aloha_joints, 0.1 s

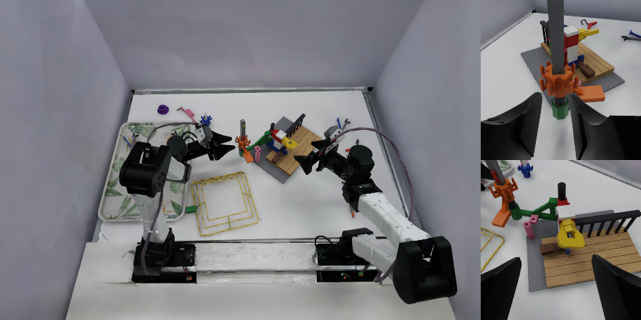R joints 8 56 22 24 -32 -6, 308 -173 191, 75 64 -16, 65 -76 0, 82. L joints -10 111 37 85 59 -6, 370 88 146, 34 -93 10, -94 -35 -3, 33. Camera -173 54 959, 50 0 -87, -1 -100 0
[-0.182, 1.945, 0.646, 1.479, 1.033, -0.109, 0.39, 0.139, 0.983, 0.391, 0.424, -0.555, -0.098, 0.99]

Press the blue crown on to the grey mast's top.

[-0.183, 1.927, 0.645, 1.465, 1.034, -0.112, 0.41, 0.139, 0.983, 0.392, 0.424, -0.555, -0.098, 1.00]
